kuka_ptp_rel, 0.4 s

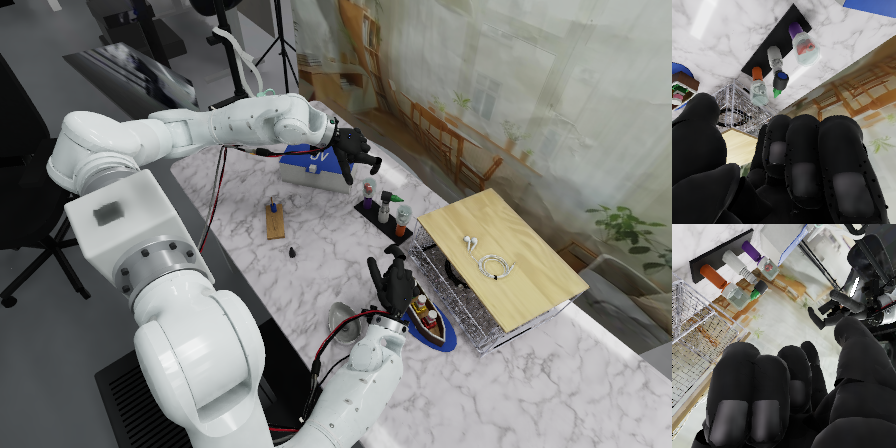R joints -104 -57 76 -95 -15 -35 -11, 404 -132 224, 8 97 21, -99 11 -11, 29, tips 0 -124 193, 17 -152 190, 11 -119 114, 15 -111 103, 21 -115 96. L joints 44 -49 -41 -104 44 5 -47, 517 84 261, -5 -23 -97, 98 -19 0, 53, tips -44 123 204, -34 181 204, -11 118 119, -7 114 105, 2 117 92. Camera 42 -428 964, 37 47 -80, 79 -61 0

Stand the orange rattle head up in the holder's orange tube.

R: GRIP(31.9)
L: PTP_REL {A1 2.61, A2 1.38, A3 -3.56, A4 -2.23, A5 -1.01, A6 -0.88, A7 -0.26}
L: GRIP(55.4)
